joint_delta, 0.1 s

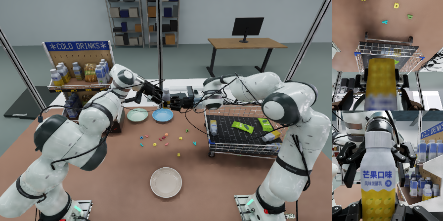R joints 47 7 -18 -123 112 111 -134, 473 -16 408, 1 100 0, 100 -1 0, 46. L joints 69 -44 -83 -106 -101 98 -87, 467 -22 440, 0 -80 -60, 100 -1 2, 80. Camera -361 8 996, 79 -3 -61, -4 -100 0

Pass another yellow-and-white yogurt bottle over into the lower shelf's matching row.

R500500500500500500500460 L518505486514485502502496
